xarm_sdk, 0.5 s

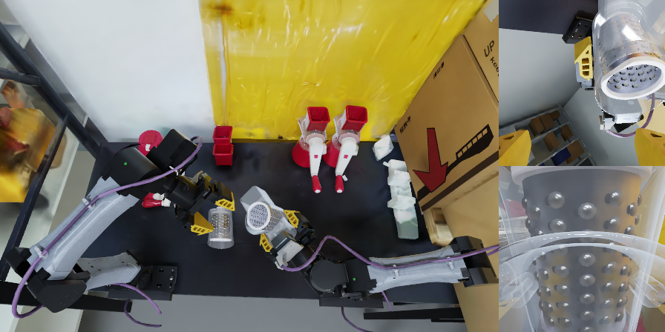R 115 -69 233, 79 61 -7, 56 -66 51, 71. L 104 66 315, -28 -73 -62, 52 -66 54, 64. Camera -104 3 969, 46 0 -89, 3 -100 2
right.set_servo_cartesian([114.7, -69.4, 232.9, 98.1, -59.0, 120.8])
right.set_gripper_position(652)
left.set_servo_cartesian([104.2, 66.2, 314.6, 138.9, 34.1, 12.1])
left.set_gripper_position(587)

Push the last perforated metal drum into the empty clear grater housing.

right.set_servo_cartesian([116.4, -66.3, 231.6, 101.8, -33.8, 101.8])
right.set_gripper_position(274)
left.set_servo_cartesian([108.2, 84.2, 306.1, 136.6, 25.1, 17.3])
left.set_gripper_position(252)
